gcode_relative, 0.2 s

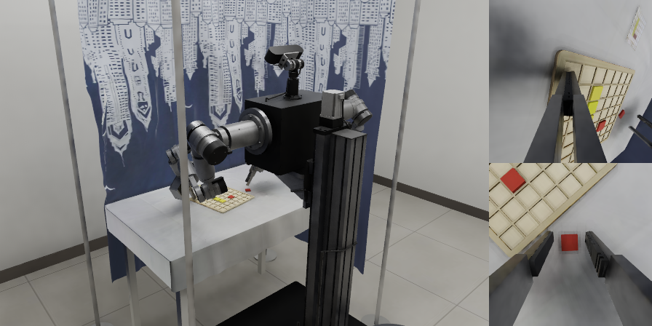R 447 -179 50, 25 34 -91, 83 -55 3, 36. L 519 89 21, 24 -50 -83, 34 -76 55, 0. Camera -1030 1086 856, 72 -61 -34, -64 -76 0

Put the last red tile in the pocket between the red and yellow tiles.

T1 G91 G1 X1.2 Y-1.6 Z-6.1 A1.6 B-0.6 C0.7 S34.9
